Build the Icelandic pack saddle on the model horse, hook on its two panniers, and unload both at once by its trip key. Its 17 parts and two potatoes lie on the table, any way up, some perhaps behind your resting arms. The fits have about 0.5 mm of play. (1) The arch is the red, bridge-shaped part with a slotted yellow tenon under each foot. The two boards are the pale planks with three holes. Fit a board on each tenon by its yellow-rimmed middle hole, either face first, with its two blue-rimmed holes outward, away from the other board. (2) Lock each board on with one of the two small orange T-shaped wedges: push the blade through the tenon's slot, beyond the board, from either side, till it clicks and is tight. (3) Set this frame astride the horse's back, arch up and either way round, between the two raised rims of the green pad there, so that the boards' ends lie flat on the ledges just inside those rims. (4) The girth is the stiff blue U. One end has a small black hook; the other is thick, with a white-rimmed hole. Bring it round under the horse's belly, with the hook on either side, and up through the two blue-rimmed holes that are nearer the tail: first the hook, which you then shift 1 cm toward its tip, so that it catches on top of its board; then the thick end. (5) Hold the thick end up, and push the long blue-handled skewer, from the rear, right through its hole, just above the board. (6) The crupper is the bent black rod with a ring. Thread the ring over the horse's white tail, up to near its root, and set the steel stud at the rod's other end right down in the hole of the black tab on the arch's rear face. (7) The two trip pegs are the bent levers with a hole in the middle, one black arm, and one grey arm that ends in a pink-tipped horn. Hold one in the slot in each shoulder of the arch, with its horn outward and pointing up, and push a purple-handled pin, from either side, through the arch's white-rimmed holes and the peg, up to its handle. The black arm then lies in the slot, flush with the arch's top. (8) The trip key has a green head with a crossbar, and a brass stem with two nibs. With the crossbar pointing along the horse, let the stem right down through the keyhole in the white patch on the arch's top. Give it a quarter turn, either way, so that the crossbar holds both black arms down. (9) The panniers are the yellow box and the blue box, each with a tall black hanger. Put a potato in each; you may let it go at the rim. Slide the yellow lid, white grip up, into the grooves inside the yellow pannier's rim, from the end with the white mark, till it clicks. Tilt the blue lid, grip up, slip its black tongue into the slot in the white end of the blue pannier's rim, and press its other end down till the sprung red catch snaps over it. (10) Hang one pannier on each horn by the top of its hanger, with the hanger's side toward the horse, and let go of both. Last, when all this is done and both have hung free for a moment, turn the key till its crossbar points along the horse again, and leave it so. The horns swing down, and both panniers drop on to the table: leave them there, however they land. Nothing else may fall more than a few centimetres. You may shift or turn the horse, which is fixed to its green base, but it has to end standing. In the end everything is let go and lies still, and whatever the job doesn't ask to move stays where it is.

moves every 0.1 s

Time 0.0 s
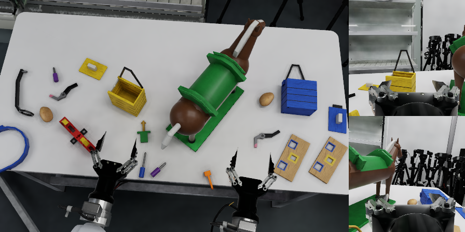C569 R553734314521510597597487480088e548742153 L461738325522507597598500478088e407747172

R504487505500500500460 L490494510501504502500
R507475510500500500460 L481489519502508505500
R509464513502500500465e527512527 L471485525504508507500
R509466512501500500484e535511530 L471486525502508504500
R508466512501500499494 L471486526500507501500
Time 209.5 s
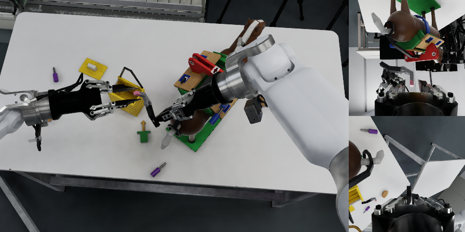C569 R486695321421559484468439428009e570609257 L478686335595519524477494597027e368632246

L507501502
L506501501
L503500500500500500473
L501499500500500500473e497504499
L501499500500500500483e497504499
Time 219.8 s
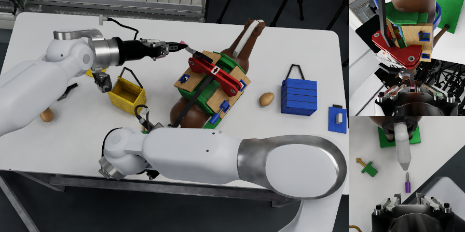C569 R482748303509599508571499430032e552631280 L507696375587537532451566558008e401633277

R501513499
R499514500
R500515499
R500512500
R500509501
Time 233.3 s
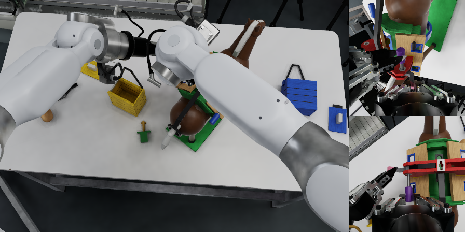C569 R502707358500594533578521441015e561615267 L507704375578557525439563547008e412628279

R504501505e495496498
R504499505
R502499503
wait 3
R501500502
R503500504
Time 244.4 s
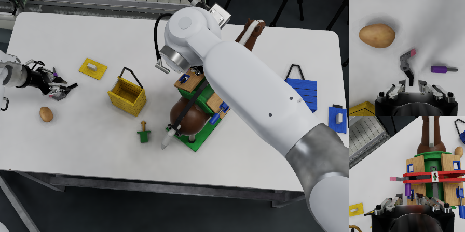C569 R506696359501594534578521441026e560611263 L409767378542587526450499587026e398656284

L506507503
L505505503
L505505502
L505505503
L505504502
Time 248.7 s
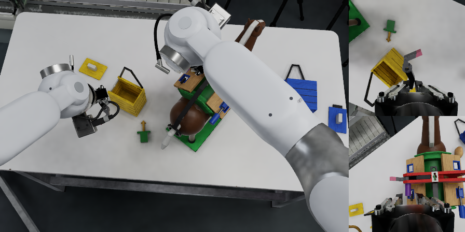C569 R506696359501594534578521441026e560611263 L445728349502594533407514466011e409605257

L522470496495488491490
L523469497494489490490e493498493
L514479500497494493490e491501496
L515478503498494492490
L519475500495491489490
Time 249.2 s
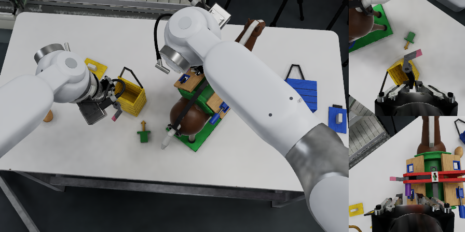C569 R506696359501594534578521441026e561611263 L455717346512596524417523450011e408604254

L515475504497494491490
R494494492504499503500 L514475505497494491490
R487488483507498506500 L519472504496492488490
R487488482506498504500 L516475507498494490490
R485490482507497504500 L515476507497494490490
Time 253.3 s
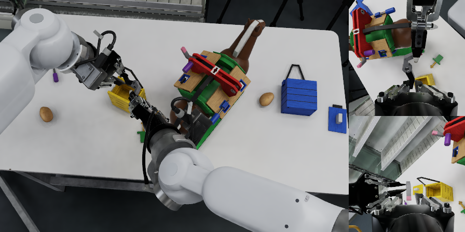C569 R473688335460554574563575480021e571600243 L468698348535592517435537433011e405606254

R499500502500500501474
R500500501500500500484e497497498
R500500501500500500491e496497497
R501500501500500500491
R501500501500500500491
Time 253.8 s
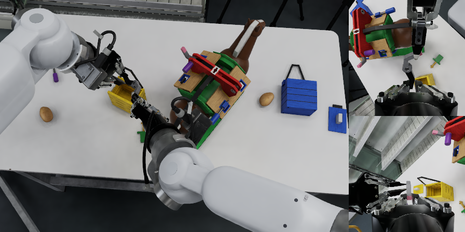C569 R473689335459553574563575480009e570600243 L468698348535592517435537433011e405606254

hold
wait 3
L500501500500500500517
L500500500500500500517
L500500499500500500514
L499500499500500500505
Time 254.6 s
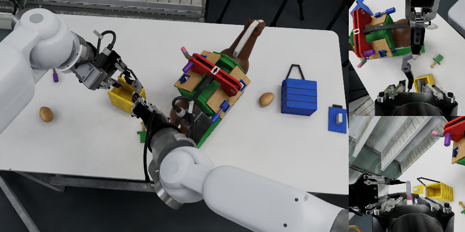C569 R474689336460554574563575480009e570600242 L468698348535592517435537433026e404605254

L499500500
hold
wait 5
L496490498
L492480496
L491472496
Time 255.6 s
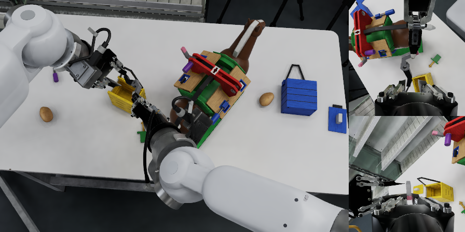C569 R474689336459553574563575480010e571600242 L466693347535592517435536433026e403605252

L492472496
R513495497500504503491 L496483498
R527489495499508506491 L499493500
R534487493499509507491
R524493495499506505491
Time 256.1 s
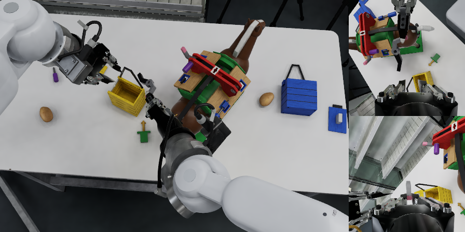C569 R483684334463551578555580474010e579601236 L464688346535592517435537433026e402604250

R523494494498506505491
R530491494498508507491e522503476
R535488493498509508491e526505471
R522494495499505505491
R522494496499505506491
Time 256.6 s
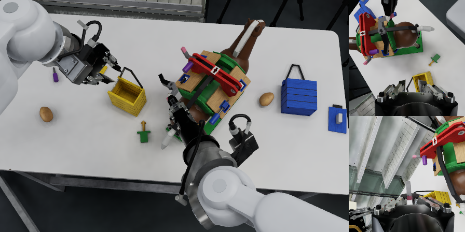C569 R496680330467549581542584466010e589604225 L464688346535592517435537433026e402604250

R530493494498508509491
R533491494497509510491e526513471
R532493493496508511491e525515470
R534491494497508513491
R527494495497506510491
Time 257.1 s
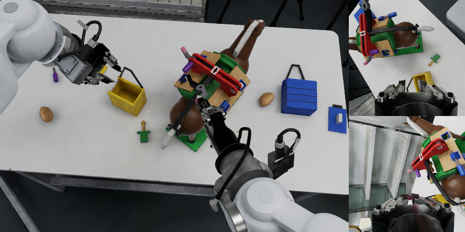C569 R512675327469546583519589458010e603614212 L464688346535592517435537433026e402604250

R526496495496506511491
R532495495496507515491
R522498497497505511491e518523479
R518499497497504511491e514523481
R524498497496504515491
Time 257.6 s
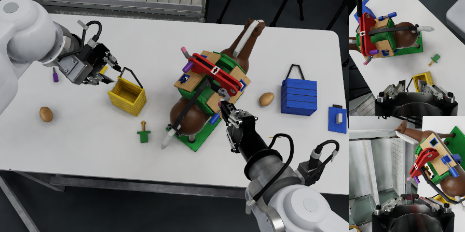C569 R524674325467544583496588452010e614629202 L464688346535592517435537433026e402604250

R525500498496504518491
R522500501496503517491
R518502502496502515491e516552491
R516501504497502514491e510541490
R514502504497501515491
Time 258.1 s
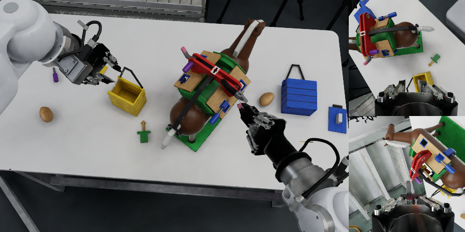C569 R534675324458539582469579447010e622651195 L464688346535592517435537433026e402604250

R513503505497500516491
R514505508497499517491e454387472
R515510513494500515491e456399493
R511513511494501508491e476452508
R507507506497502502491
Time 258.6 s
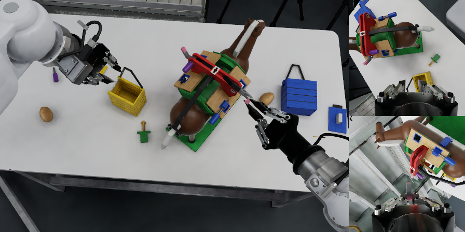C569 R538676328449532580453567443010e611625189 L464688346535592517435537433026e402604250

R502502501
hold
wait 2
R499500501500499500491e502503501
R496498502500497502491e507510504
R493494503500495504491e513521507
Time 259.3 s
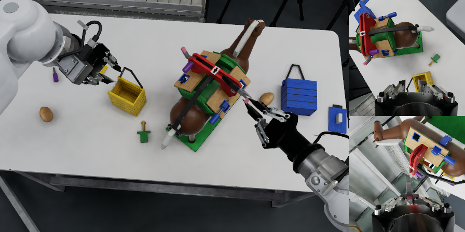C569 R537676328446532578453566441010e613629190 L464688346535592517435537433026e402604250

R491491505501493506491e518531511
R490488507501492508491e521541514
R492486508501491510491e522551517
R496485509502491511491e520560518
R502485510502492512491e517567518
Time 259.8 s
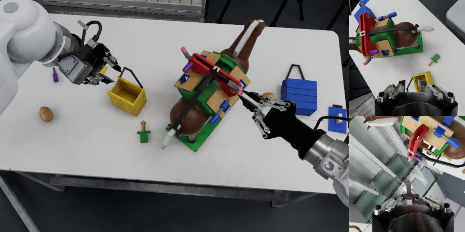C569 R532671331430520569453560435010e623654198 L464688346535592517435537433026e402604250

R508487510501492513491e511573518
R515491511501493513491e504577518
R521497512501494514491e497580516
R525503511500495515491e489579514
R529510510499496516491e481577511
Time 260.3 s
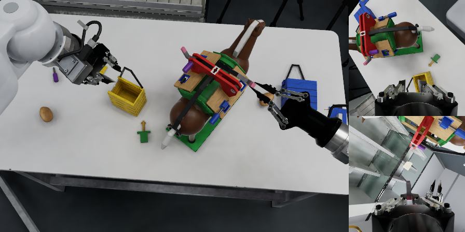C569 R540670334419501558449549429010e622693206 L464688346535592517435537433026e402604250

R530517508498497515491e475574508
R528525507497498515491e470568506
R526528505497499514491e467561504
R522531503496499513491e466552502
R518529501496499512491e469542501
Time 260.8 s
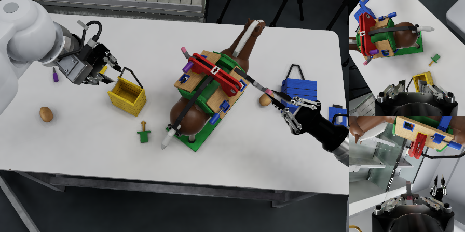C569 R551683336418483555443533425010e607724209 L464688346535592517435537433026e402604250

R513526500497499509491e473532500
R509521500498499507491e479523500
R506512500498499505491e487513500
R503505500e495505500
hold
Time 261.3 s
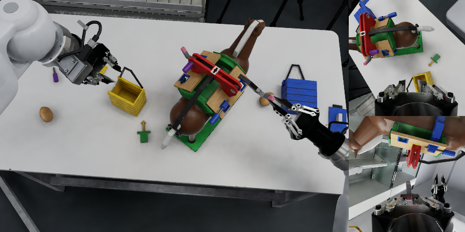C569 R554691336419478554441525423010e599733210 L464688346535592517435537433026e402604250

hold
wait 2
R488497507
R479494514
R475492513
R484494508
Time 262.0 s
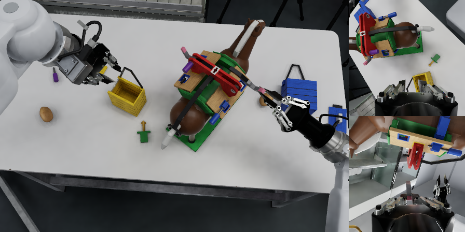C569 R548689340419478555441525423010e598734214 L464688346535592517435537433026e402604250

R487499506
R488502507
R488503507
R493501504
R498503502
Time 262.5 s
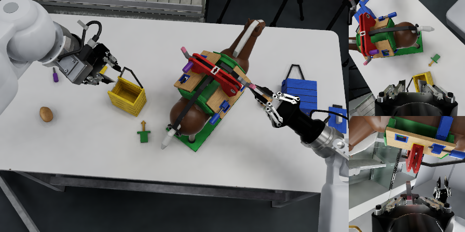C569 R543690343419478554441525423010e596735217 L464688346535592517435537433026e402604249

R500506501
R500508500
R499509500
R499509500
R499508500
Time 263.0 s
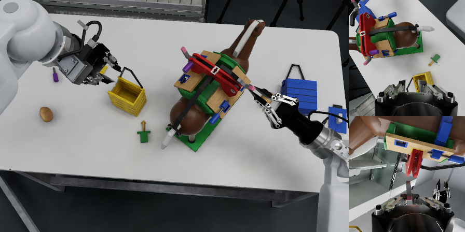C569 R543693343419477554441525423010e596736216 L464688346535592517435537433026e402604249

R499506500
R499503500
hold
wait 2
L503501500500499499500e500500500
L510502501500499495500e499502502
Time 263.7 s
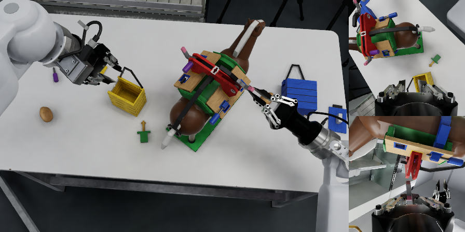C569 R543694343419477554441525423010e596736216 L465688346537591517436538433026e402604250

L520503503500498490500e497504504
L527505506499496485500e495507507
L534505508498495481500e493510510
L536502511498493478500e491513511
L537499515497490475500e490514511
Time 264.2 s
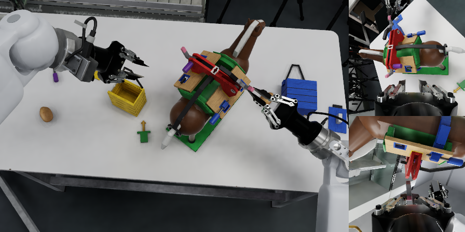C569 R543694343419477554441525423010e596736216 L482687351563575521459555427026e398608253

L534495520497487472500e489516512
L526493527496483471500e487518512
L515493533495480470500e487520512
L502495539494477470500e487521512
L487502544493473472500e486522512
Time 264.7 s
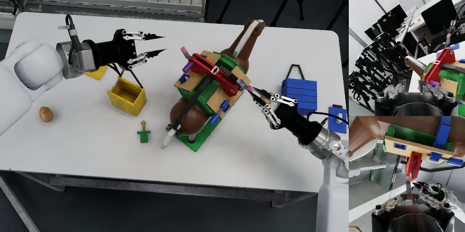C569 R543694343419477554441525423010e596736216 L491681368582535545521555419026e392617259

L470510547492470473500e486523511
L456521545490468475500e486524510
L440535542488466478500e486524509
L430549534486465481500e486524507
L422561523485464484500e487524506
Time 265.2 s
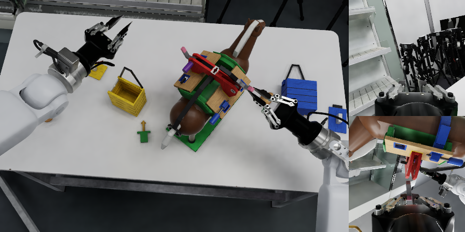C569 R543694343419477554441525423010e596736216 L463695392551518584582519446026e385629264

L418571509484465487500e487523505
L419577495483467489500e488522504
L421580482482468492500e489521503
L428579470482470495500e490519502
L437574462483474496500e491518501
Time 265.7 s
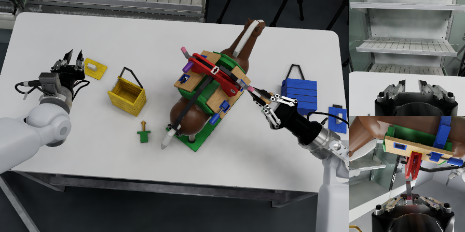C569 R543694343419477554441525423010e596736216 L422732386500542591600497501026e380639265

L448565458484477497500e492515500
L455555458485480499500e493513500
L468543462488485499500e495510500
L478531470491490500500e496507499
L487519482495494500500e498505500
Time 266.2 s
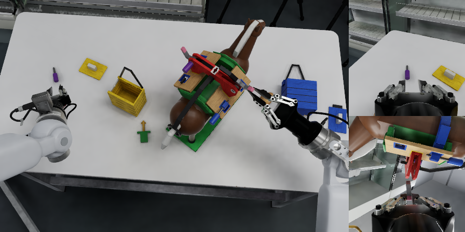C569 R543694343419477554441525423010e596736216 L403754369476560577595499531026e377644265

L495508492498498500500e499502500
L499502498
hold
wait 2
L496507508500500500506
L494513515500500500506
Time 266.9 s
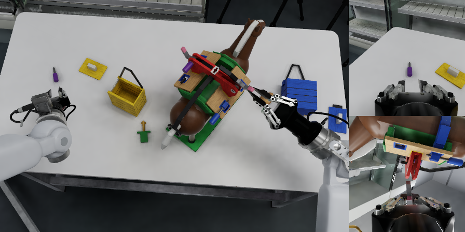C569 R543694343419477554441525423010e596736216 L401757370476561576595498531030e377646266

L493514515
L496508509
L497507508
L497507509
L497507508
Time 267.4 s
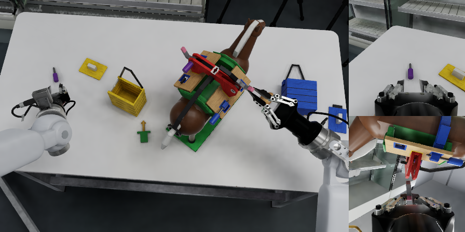C569 R543694343419477554441525423010e596736216 L399761375476560576595499532032e379649269

L497506506
L498506506
L498505506
L498505506
L499505505
